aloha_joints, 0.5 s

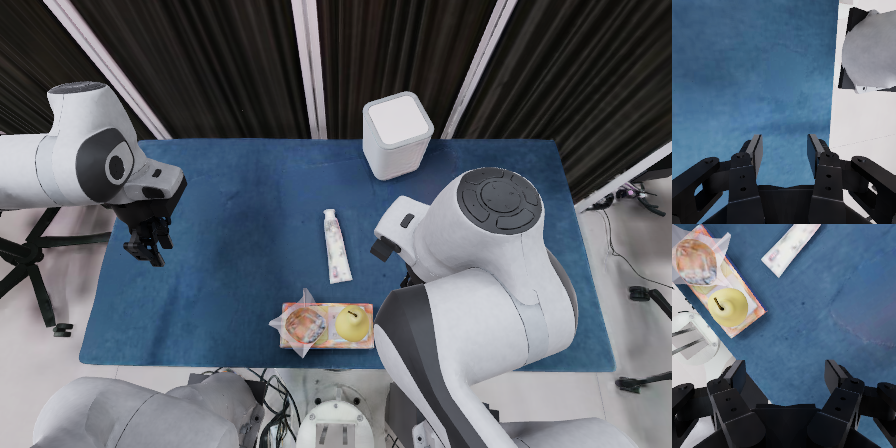R joints 24 -47 4 -164 5 118 -81, 262 -108 259, 1 3 -100, 86 -50 -1, 70. L joints -9 -15 29 -148 13 109 50, 287 380 187, -43 -4 -90, -90 -9 43, 40. Camera 116 -1 863, 36 6 -93, 10 -99 -2
[-0.158, -0.259, 0.509, -2.576, 0.227, 1.895, 0.869, 0.47, 0.414, -0.826, 0.075, -2.868, 0.087, 2.068, -1.408, 0.83]

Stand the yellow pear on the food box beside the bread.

[-0.158, -0.259, 0.509, -2.576, 0.227, 1.895, 0.869, 0.47, 0.368, -0.763, 0.034, -2.770, 0.023, 2.010, -1.479, 0.83]
